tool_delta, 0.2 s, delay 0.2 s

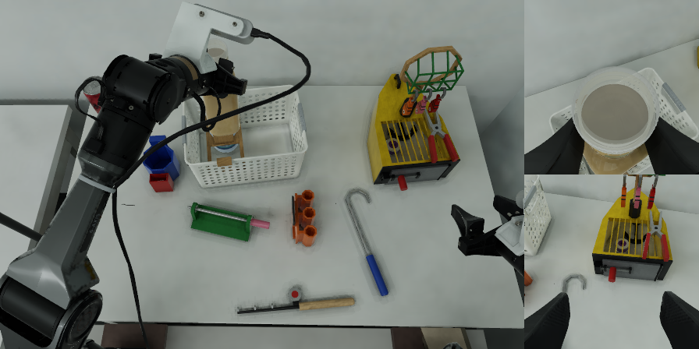R 322 588 225, -16 57 80, 98 0 19, 63. L -88 490 431, 23 67 71, 94 5 -35, 41. Camera 854, -2 90 44, 100 3 0

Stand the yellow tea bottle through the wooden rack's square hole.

R500500500500500500501 L496494502492505499488
